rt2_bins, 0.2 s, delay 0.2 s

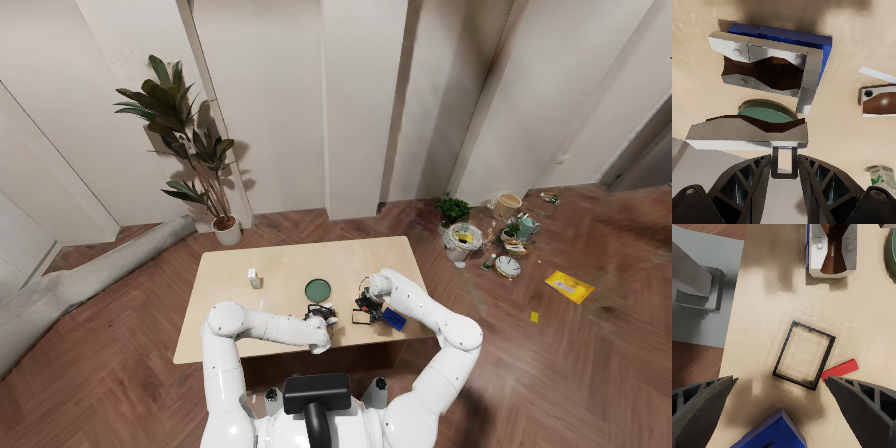R 447 -208 125, -1 18 -98, 97 24 4, 70. L 470 26 133, 70 6 -72, -27 94 -19, 20. Camera -78 -30 1257, 68 -5 -73, -7 -100 0

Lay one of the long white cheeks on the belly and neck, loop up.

0 128 128 128 128 128 128 28 130 124 127 137 129 124 255
